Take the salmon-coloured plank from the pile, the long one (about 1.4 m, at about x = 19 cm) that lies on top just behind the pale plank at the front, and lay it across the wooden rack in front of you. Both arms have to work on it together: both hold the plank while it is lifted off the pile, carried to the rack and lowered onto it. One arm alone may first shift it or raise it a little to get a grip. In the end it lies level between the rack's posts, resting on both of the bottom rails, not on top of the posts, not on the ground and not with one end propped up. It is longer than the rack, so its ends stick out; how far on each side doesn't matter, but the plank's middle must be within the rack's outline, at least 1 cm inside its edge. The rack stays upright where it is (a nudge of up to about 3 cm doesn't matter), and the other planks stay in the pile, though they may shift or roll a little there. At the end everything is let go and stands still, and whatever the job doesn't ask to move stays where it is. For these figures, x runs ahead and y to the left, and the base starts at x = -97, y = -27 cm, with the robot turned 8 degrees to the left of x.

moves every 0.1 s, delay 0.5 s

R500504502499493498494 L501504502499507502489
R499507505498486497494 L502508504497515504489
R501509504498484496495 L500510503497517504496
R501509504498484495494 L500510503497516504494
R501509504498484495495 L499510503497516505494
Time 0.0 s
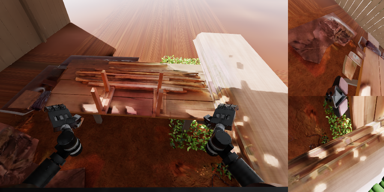C546 R626697376488565575599504513117e621650258 L370696378515565575599495485122e375650262 E500547

R500508505498484496494 L500509503497516505494
R501509504498484496496 L500509503497516505496
R501508504498485496494 L500508504497516504494
R502505502498491497500 L498504502498509502500
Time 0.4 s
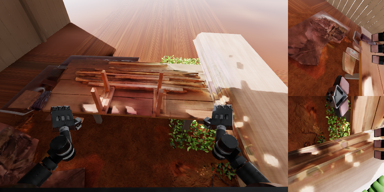C546 R625700378476568569595500533105e629649255 L372700379526569568594499465106e366649258 E500547

R502504503499492498494 L498504502499508502493
R500506504499489497495 L501506503498511503494
R502505503499490496500 L499505503498510504500
R501504503499491497494 L500505503499509503494
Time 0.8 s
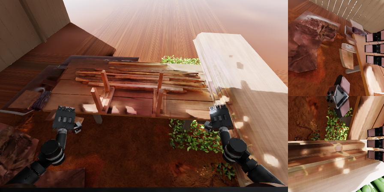C546 R624704380464572560583496555093e640646253 L373704381537574556582503442093e355647256 E500547

R501505503499491498494 L499505502499509502494
R501505503499492498500 L499504502498509502500
R501504503499493497500 L499503503499507503500
R501503503499493497495 L499503503499506502495
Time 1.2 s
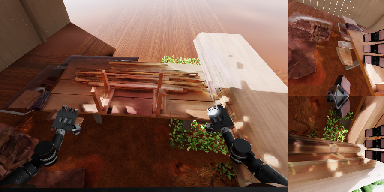C546 R624706382458574552574494567088e647644253 L373706382542577548572504431088e347644256 E500547

R501503502499494498495 L500504502499507502495
R501503502499495498500 L499502502499506502500
R501502502500495498500 L499502502499505502500
R501502502500495498500 L499502502499504501500
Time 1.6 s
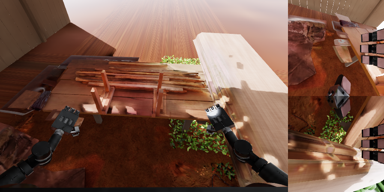C546 R623708383454576545564494576081e652641255 L373708383546579541562504421082e343642257 E500547

R501502502499496498500e500500500 L499502501500504502500
R500502501499497499500e497503498 L500501501500503501500e501501498
R500503500500497499495 L500501502499503501494e502502498
R500502501500496499495 L500502501499504501494
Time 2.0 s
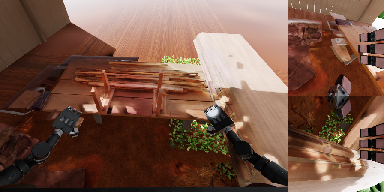C546 R623709384452578540557493582076e655639257 L374710383547581535554505416076e340640259 E500547

R501502502500496499500 L500502501500504501500
R501502502500497498500e499501500 L499502502500504502500
R501502501500497498500e497503499 L499502502499504502500e500500501
R500503500499496499500 L499501502499503501500e501501500
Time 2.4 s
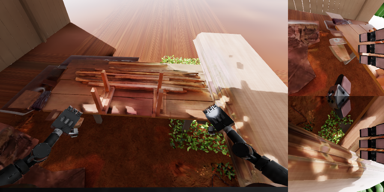C546 R623710384451579537552493585073e656638258 L374711384548582531549505413073e339639260 E500547

R500502501499496498500 L500502501500503501500
R501501502500497499500e500499503 L500502501500504501500
R500502502500496499500e499500502 L499501502500504502500
R501502501 Le504503497
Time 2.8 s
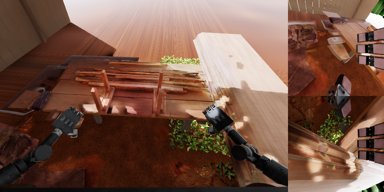C546 R623711385450580534547492588070e657637261 L374712384548583527544504410070e337638262 E500547

Le506506494
L500502499
L500500500
hold
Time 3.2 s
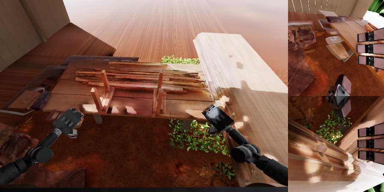C546 R623711385449581530542493590070e658636262 L374713384549584524539504408070e336637263 E500547

B504502500
B509505499
B513507499
B517509498
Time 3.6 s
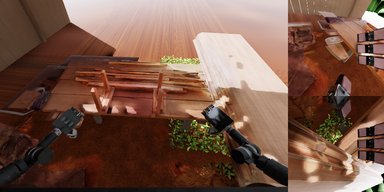C546 R623711386450581529541492591070e658636263 L374713385548584524538505407070e337637262 E500547

B519510498
B520511498
B520511498
B520511497
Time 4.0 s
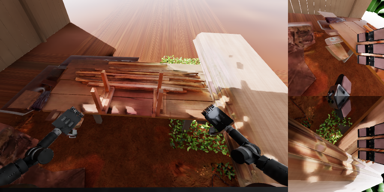C546 R623712386450581529541492591070e658636263 L374713385548584524538505407070e337637263 E500547

B520511497
B520511497
B520511497
B520511497
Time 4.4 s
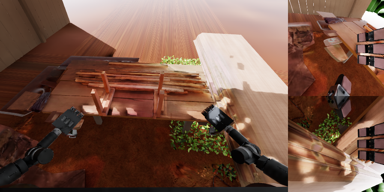C546 R623712386450581529541492591070e658636263 L374713385548584524538505407070e337637262 E500547

B520511497
B520511497
B520511498
B520511498
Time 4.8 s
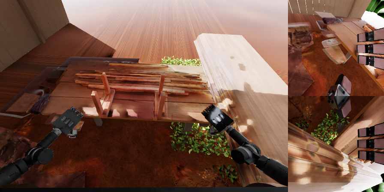C546 R623712386450581529541492591070e658636263 L374713385548584524538505407070e337637262 E500547

B520511497
B520511497
B520511497
B520511497
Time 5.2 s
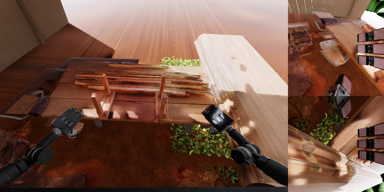C546 R623712386450581529541492591070e658636263 L374713385548584524538505407070e337637262 E500547

B520511498
B520511498
B520511497
B520511497
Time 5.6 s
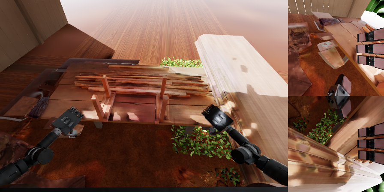C546 R623712386450581529541492591070e658636263 L374713385548584524538505407070e337637262 E500547

B520511497
B520511497
B519511497
B519511497
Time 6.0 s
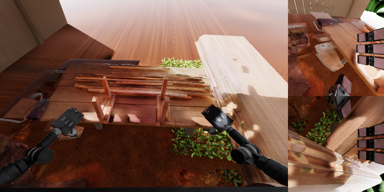C546 R623712386450581529541492591070e658636263 L374713385548584524538505407070e337637262 E500547

B519511497
B520511497
B520511498
B520511498
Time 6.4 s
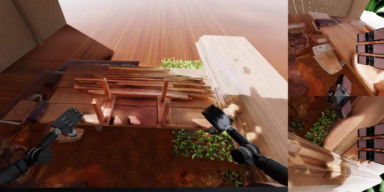C546 R623712386450581529541492591070e658636263 L374713385548584524538505407070e337637262 E500547

B520511497
B520511497
B520511497
B520511497
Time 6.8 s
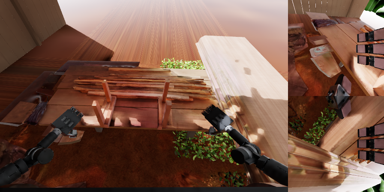C546 R623712386450581529541492591070e658636263 L374713385548584524538505407070e337637262 E500547

B520511498
B520511497
B520511497
B520511497
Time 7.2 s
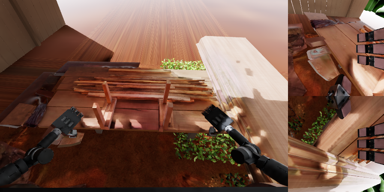C546 R623712386450581529541492591070e658636263 L374713385548584524538505407070e337637262 E500547

B520511497
B520511497
B520511498
B520511497
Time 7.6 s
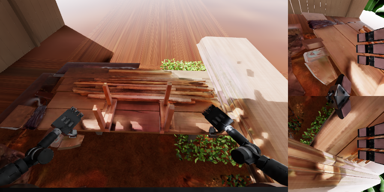C546 R623712386450581529541492591070e658636263 L374713385548584524538505407070e337637262 E500547

B520511497
B520511498
B520511497
B520511497
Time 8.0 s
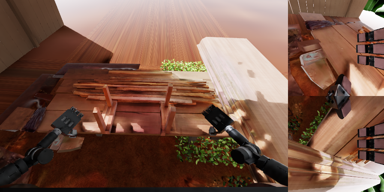C546 R623712386450581529541492591070e658636263 L374713385548584524538505407070e337637262 E500547

B520511497
B520511497
B520511498
B520512498
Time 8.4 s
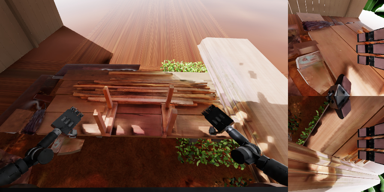C546 R623712386450581529541492591070e658636263 L374713385548584524538505407070e337637262 E500547

B520512497
B520512497
B520511497
B520511497
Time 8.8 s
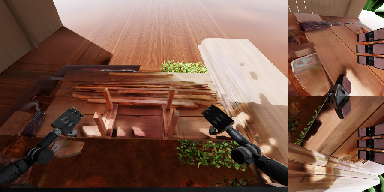C546 R623712386450581529541492591070e658636263 L374713385548584524538505407070e337637262 E500547

B520511497
B520511498
B520511497
B520511497
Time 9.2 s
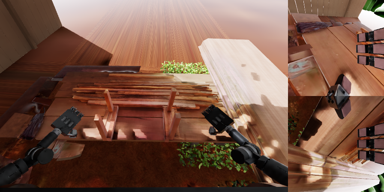C546 R623712386450581529541492591070e658636263 L374713385548584524538505407070e337637262 E500547

B519511497
B519511497
B519511497
B520511497
